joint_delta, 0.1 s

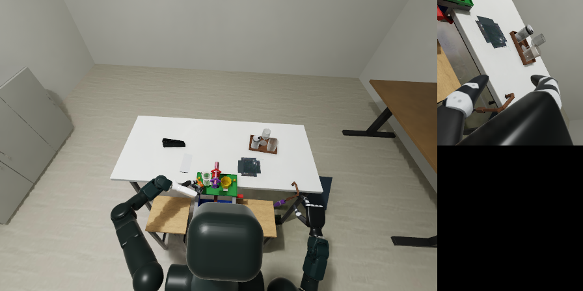R joints 3 -29 -34 -25 -39 -4 14, 393 -379 205, 84 39 -38, 53 -43 73, 51, tips 10 62 189, 26 129 188, 7 87 132, -14 98 127, -34 112 121. L joints -56 47 -59 17 138 15 71, 480 132 99, 67 -60 -43, -72 -66 -20, 38, tips 10 97 186, 0 140 196, 15 94 146, 37 102 140, 57 114 132. Camera -41 1 1134, 62 4 -78, 10 -99 2

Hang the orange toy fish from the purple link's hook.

R502499502502499499502503t500500500i500499500 L466490454483494510498482t500500500
